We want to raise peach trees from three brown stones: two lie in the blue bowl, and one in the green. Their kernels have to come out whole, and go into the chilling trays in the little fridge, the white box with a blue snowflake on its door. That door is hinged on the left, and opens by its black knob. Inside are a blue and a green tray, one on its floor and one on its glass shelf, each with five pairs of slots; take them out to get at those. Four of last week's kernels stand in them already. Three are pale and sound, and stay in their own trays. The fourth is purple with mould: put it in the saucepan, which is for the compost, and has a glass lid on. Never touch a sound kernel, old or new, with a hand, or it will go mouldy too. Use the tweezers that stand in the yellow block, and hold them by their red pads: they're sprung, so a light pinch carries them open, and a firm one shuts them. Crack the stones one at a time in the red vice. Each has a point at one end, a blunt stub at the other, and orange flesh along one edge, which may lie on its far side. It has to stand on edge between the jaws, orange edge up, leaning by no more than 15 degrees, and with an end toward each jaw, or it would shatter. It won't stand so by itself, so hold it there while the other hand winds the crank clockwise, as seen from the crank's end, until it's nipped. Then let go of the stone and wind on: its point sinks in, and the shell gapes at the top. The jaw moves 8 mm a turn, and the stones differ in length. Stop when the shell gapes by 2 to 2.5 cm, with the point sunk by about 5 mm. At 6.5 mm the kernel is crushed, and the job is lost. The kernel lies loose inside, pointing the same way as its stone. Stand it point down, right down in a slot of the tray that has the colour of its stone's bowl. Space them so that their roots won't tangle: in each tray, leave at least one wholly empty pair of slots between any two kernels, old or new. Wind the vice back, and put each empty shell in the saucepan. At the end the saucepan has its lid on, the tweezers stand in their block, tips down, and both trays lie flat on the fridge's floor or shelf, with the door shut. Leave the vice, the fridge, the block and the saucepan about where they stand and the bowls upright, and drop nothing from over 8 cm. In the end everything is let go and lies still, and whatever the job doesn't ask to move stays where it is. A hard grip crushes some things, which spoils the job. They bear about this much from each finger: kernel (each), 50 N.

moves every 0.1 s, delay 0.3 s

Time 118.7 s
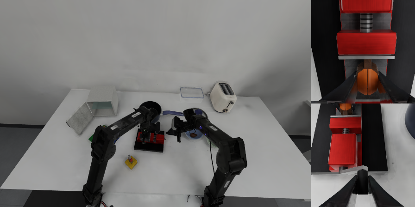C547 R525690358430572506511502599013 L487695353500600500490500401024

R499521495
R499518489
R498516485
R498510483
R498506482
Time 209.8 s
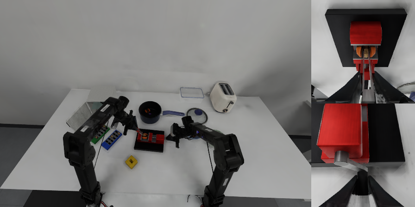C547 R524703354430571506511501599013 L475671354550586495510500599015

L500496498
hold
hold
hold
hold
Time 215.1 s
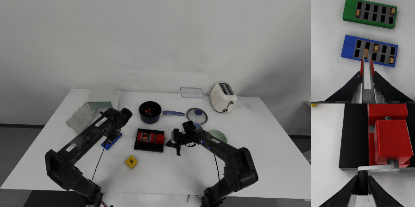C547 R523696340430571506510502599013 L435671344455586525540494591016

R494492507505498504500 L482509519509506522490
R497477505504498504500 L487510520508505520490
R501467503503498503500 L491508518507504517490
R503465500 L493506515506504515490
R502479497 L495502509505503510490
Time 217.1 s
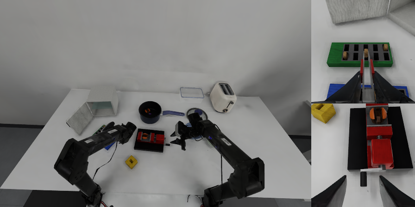C547 R526677340431572506511503599040 L425686354428554544552500585016

R499497500 L498498500
R499497500
R499498500
hold
hold
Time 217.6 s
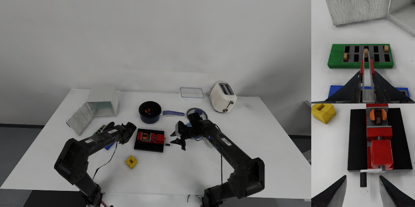C547 R526677340430571505510503599040 L425686354427552544552501585016

hold
hold
L499502501
L498505502
L499504502
L500502501
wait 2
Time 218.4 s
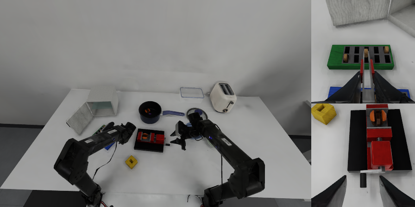C547 R526677340430571506510502599040 L424686355427552545552500585016

L500504501
L500507501
L500506501
L500506500
L500508500
L500506500
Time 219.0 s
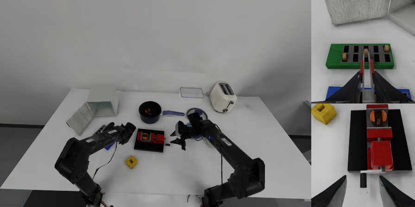C547 R526677340430571505510502599040 L424688355427552545552500585016

L501506501
L501507500
L500506500
L500503500
hold
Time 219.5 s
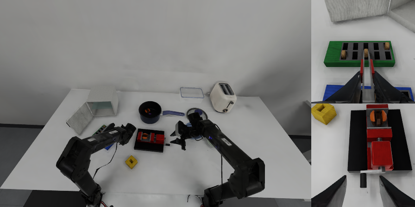C547 R526677340430571505510502599040 L424690355427552545552501585016

hold
hold
L500501500500501500509
hold
hold
hold
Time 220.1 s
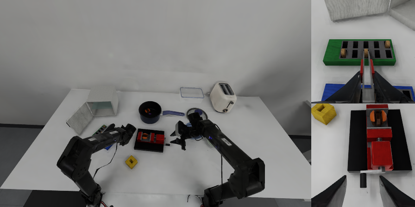C547 R526677340430571506510502599040 L424691355427552545553500585016

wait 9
L503495498
L505490497
L506486496
L507485496
L507478495
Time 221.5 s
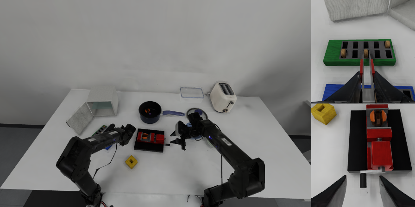C547 R526677340430571506510502599040 L424690355427552545553500585017

L508471494
L510476491495505500500
L511486488490511499500
L513495486487515498500
L515499485486517498500
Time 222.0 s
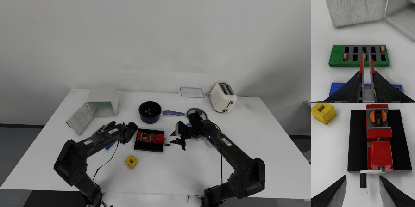C547 R526677340430571506510502599040 L428679353429553546555500584017

L517501485485518498500
L517501486485518498500
L517501485485518498500
L516501484486518498500
L516500484486518498500
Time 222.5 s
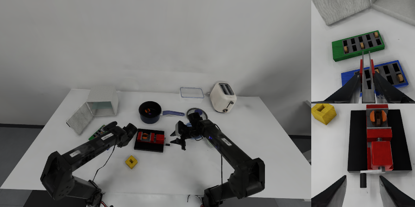C547 R526677340430571506510502599040 L435677346443564552574513566017

L517500485486518498500
L517500485486518498500
L518499485486517497500
L518498485486517497500
L518498484487518497500
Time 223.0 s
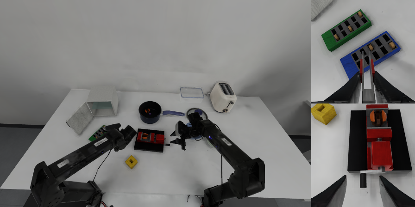C547 R526677340430571506510502599040 L441677339459576550589522539017

L517498484487518497500
L517498484487518497500
L518498484487518497500
L518497484487518497500
L518497484486518497500
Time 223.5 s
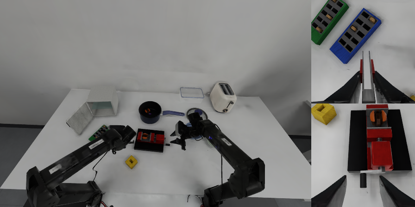C547 R526677340430571506510502599040 L448676332475587542597524509017

L518498484486518497500
R486502504500500497528 L516499485488516497500
R472503508500500494528 L514498487490513497500
R465506512499501493516 L513498488491512497500
R480506509499502495500 L510499492494508498500
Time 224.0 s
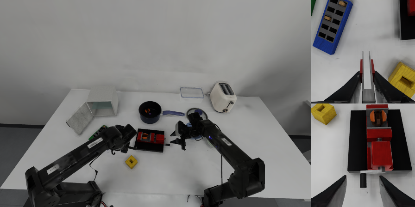C547 R525676341430572506510502599052 L455675325487595529596520478017

R482507510499502494500 L510499492493508498500
R474507511499502493500 L511498490492510497500
R467509511499501492500 L513497488491511497500
R467508511499501492500 L513497488491512497500
R468508512499502492500 L513498488491512497500
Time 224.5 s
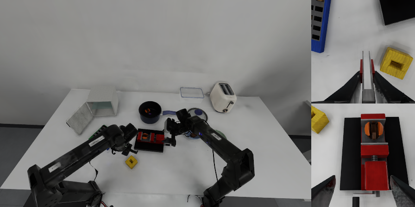C547 R511678345437577505510502600068 L459674322492598520591515462017

R473509511499502492500 L512498489491511497500
R482509507499502493500 L509498491493508498500
R486508506499502494500 L508499492494507498500
R487507506499501495500 L508498492495506498500
R488507505499501495500 L508498493495506498500
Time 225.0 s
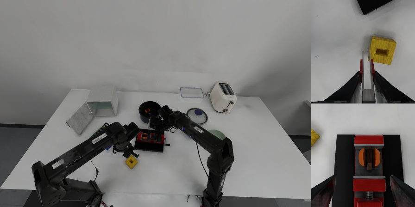C547 R495679350444583504509501600068 L463674317497600509584508447017

R491507504499501495500 L507498494496505498500
R493506504499501496500 L507499494496504498500
R495507503499501497500 L506499495496503498500
R495507503499501497500 L506499495497503498500
R495506503500501497500 L506498495497503498500
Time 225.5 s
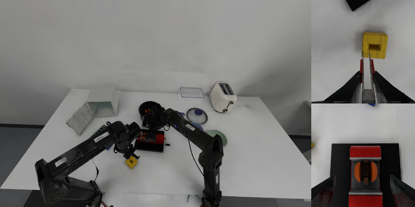C547 R488680352448585504509501600068 L465673315498600503580504440017

R495506503500500496500 L506498495497503498500
R496506503500500497500 L505498496497502498500
R500507501 L504499497498502498500
R502506501 L504499498
R502506501 L504499498
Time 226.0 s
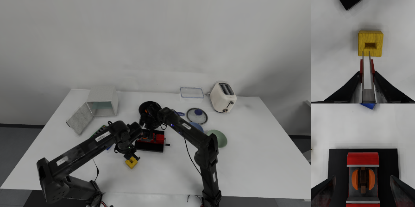C547 R485680353450586504509501600068 L466673314498600501578502437017

R502506501 L503499498
R502506501 L503499499
R501505501 L502499499
R501504501
R500502501
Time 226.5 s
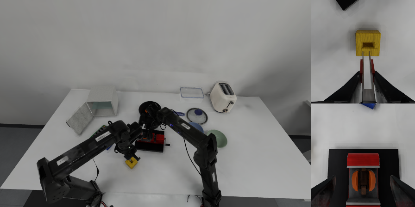C547 R485681353451587504509501600068 L467673314499600500577501436017

hold
hold
hold
hold
R500511500
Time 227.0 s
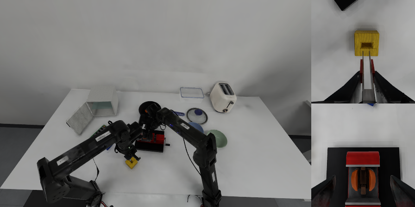C547 R485682353451587503510501600068 L467673314500600500577500436017

R500523500
R501526500
R500520502
R499515503
R499512502
R499507501
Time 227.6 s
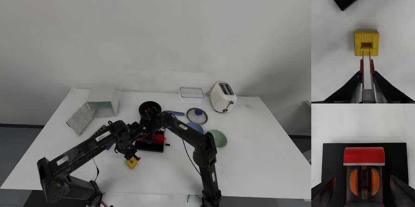C547 R486691353452588503510502599068 L467673314500600500577500436017

R500504500
hold
hold
R501501500500500500467
R501501499499500500467
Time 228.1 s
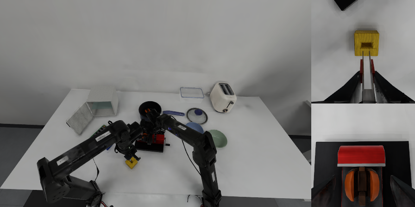C547 R485694353451587504510501599068 L467673314500600500577500436017

R500500500500500500480
R500500499500500500495
R500500499500500500495
R500500500500500500495
R500500500500500500505
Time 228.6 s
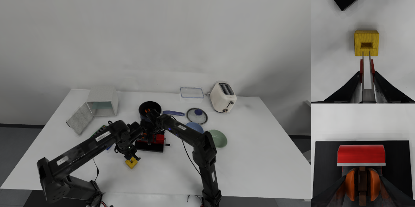C547 R486694353451587504510501599040 L467673314500600500577500436017

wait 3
R500486500
R500472500
R500465507501503501500
R502467512501507502500
R504475523502513504500
R506481533503517506500
R505483539505519508500
R503481541506520509500
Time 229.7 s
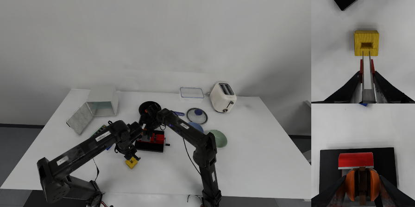C547 R486682358450586508517500598040 L467673314500600500577500436017

R500485526504513506500
R500486527504513506500
R501487533505516507500
R504489542506520508500 L502512502
R504491544506520508500 L505523504
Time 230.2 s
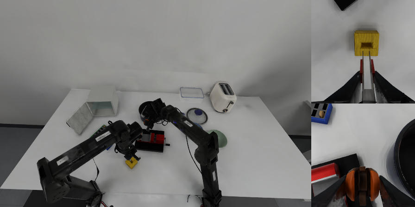C547 R488677372446580526541497591040 L467673314500600500577500436017

R503493543505520508500 L505523504
R503495543505520509500 L503518504
R504496541505519508500 L501513502
R504496536505516507500 L501511502
R503496529505514506500 L501509502
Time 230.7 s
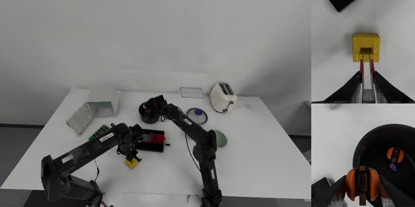C547 R490675390450572548567497574040 L468680314499600499577500436017

R501496519504509504500 L501506501
R501496516503507504500 L500505501
R501497516503507503500 L500505501
R502498517503507503500 L500505501
R502498515503506503500 L500504501
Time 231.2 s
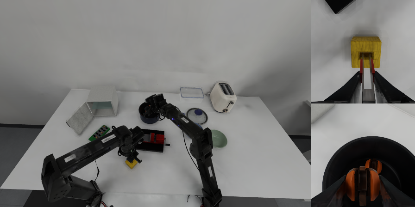C547 R491675401454566560579499561040 L468684314499600499577500436017

R502497513503505503500 L500504500
R502496513503505502500 L500504500
R501496513502505502500 L500504501
R501497512502506502500 L500504501
R502498509502504502500 L500503501
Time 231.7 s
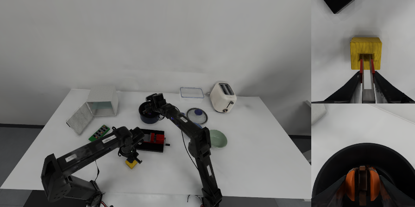C547 R492676406457563565583500555039 L468685314499600499577500436017

R502499506501503501500
R501498504
R501499503
R500498503
R500498503
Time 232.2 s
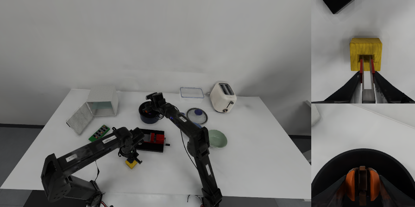C547 R492675408459562567586501552039 L468686314499600499577500436017

R501499502
hold
hold
R497514506497500498500
R493528510494500496500
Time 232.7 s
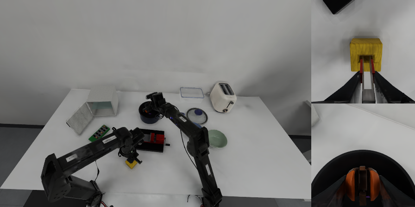C547 R492675409460561568586500551039 L468686315500600500577500436017

R496527506494500496500
R498529504493500495500
R496528507493500496500
R498523504494500497500
R502524499496500497500
R501517500
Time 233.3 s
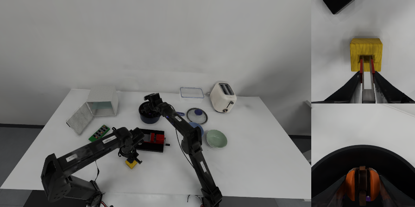C547 R489686414463568563586500551039 L468686315500600500577500436017

R499508501
R499497502
R499493502501500501516
R500494501501500501516
R501498500500499500510
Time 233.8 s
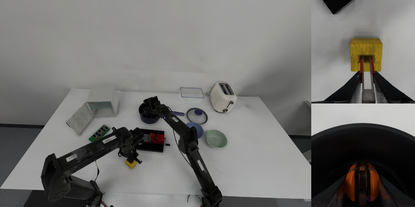C547 R489696413465572560586500551039 L468686315500600500577500436017

R501500499
R500498500
hold
hold
hold
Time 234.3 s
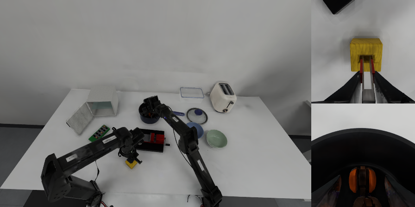C547 R490694414465572560586500551054 L468686315500600500577500436017

R502481495503500502500
R505463492507500504500
R505448492511500507500
R503446493512500507500
R508469489505501504507
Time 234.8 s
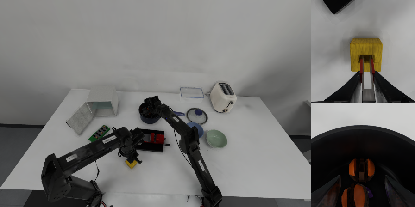C547 R491690411464570561586500551054 L468686315500600500577500436017

R513489485499502501507
R520498479495504499500
R526497476493506498500
R530494476493507498500
R520496486495505499500
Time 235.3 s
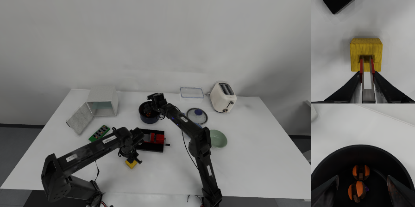C547 R496676404461564566587501550060 L468686315500600500577500436017

R520500486495505498500
R526502480493506497500
R533499476492507497500
R535500479492507498500
R536505480491507497500
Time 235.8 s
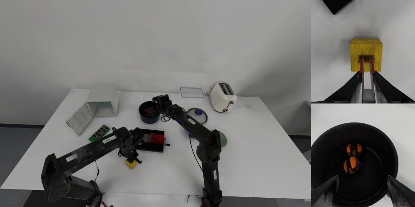C547 R507674395468572562590503543060 L468686315500600500577500436017

R535508480491507497500
R535509480492507497500
R535509482492507498500
R536510484492506498500
R522506489495504499500
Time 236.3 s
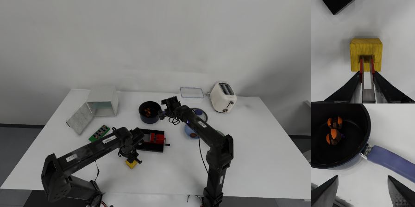C547 R523675385477580555594504533060 L468686315500600500577500436017

R522506489495504498500
R527507486493505498500
R535509483492506497500
R523506488495504498500
R522506488495503498500
